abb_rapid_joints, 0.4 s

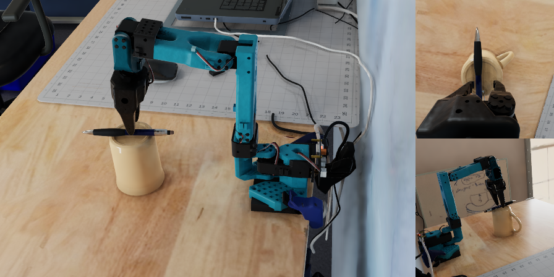R joints 0 -2 -8 93 -83, 204 -9 117, 11 0 -99, 8 -100 0, 28. Camera -39 597 596, 16 -76 -63, -99 -15 -7
MoveAbsJ [0.2,-1.8,-7.9,93.5,-82.6], vmax, fine, tool0;
g_MoveTo 27.6;

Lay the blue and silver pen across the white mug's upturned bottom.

MoveAbsJ [-1.0,-18.1,-3.7,93.6,-82.6], vmax, fine, tool0;
g_MoveTo 35.5;
